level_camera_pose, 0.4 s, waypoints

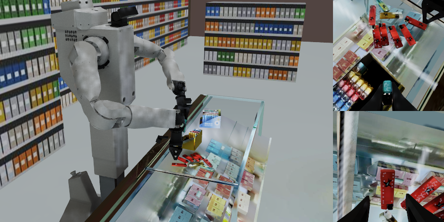R 48 833 1599, -2 100 1, 12 -1 99, 45. L 107 733 1835, 15 73 -66, -95 -7 -30, 10. Camera 891, 0 34 94, 100 0 0
R512708650498600501512499599045 L527683709515573434405493470010

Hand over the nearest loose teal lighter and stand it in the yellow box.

R511710650497600501513499599045 L527689710529570434409498458000
